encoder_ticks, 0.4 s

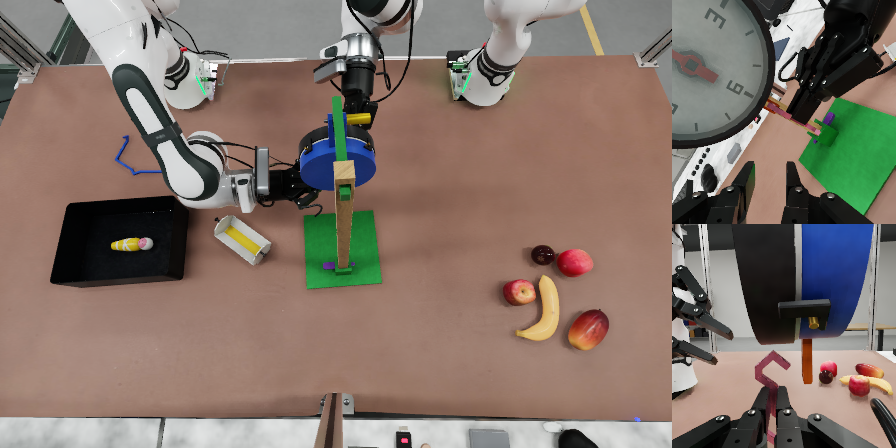R joints 25 28 3 -117 109 106 -148, 467 2 251, -7 100 -1, 100 7 0, 9. L joints 6 3 -74 -133 88 124 -71, 393 59 293, 89 -4 -45, -40 -54 -74, 29. Camera 819 26 939, -33 -2 -94, 0 100 -2
2335,2361,2088,717,3288,3250,366,9,2118,2083,1201,530,3054,3456,1238,29

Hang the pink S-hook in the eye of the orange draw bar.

2335,2371,2089,727,3290,3249,366,0,2118,2083,1201,530,3054,3456,1238,29
